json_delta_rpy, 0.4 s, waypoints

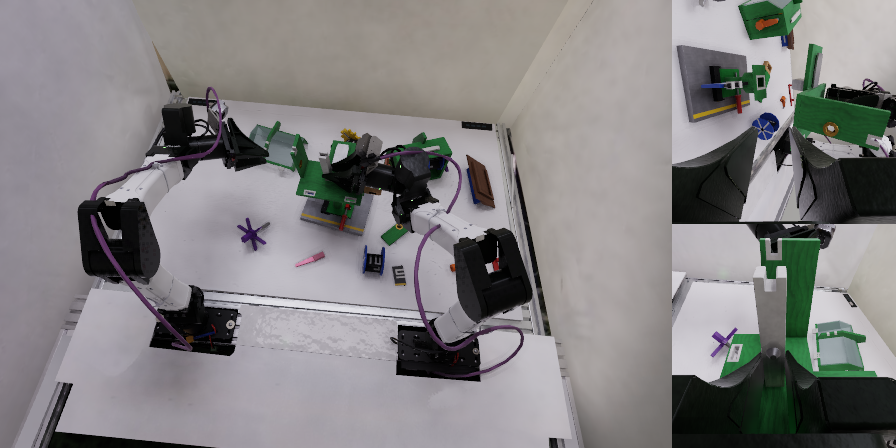R 326 5 257, 13 99 7, 98 -14 16, 18. L 377 177 228, 47 -84 -28, -9 -36 93, 33. Camera -161 -50 922, 47 3 -88, 10 -99 2

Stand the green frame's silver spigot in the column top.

{"right": {"position": {"x": 13.8, "y": -1.7, "z": -34.3}, "rotation": {"roll": -2.2, "pitch": 8.0, "yaw": -2.1}, "grip": 0.00}, "left": {"position": {"x": 0.4, "y": 0.3, "z": -0.3}, "rotation": {"roll": 0.3, "pitch": 0.3, "yaw": 0.2}, "grip": 0.39}}
